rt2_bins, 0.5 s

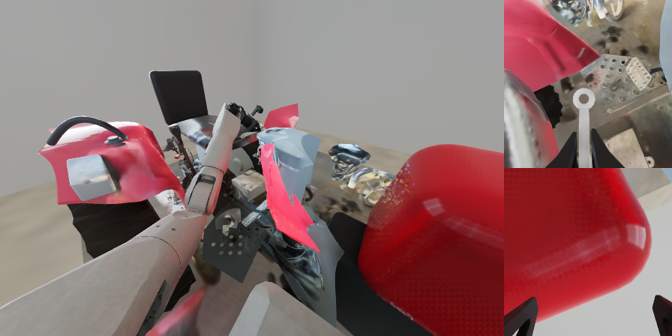R 392 -215 597, 81 0 -59, 27 89 37, 89. L 817 495 508, 74 -29 -60, -52 -82 -24, 12. Base. Head 33 35. Camera 111 79 799, 69 45 -57, 54 -84 -1

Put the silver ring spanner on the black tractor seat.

0 128 128 128 128 128 128 0 125 202 168 129 139 150 255 128 128 128 128 128
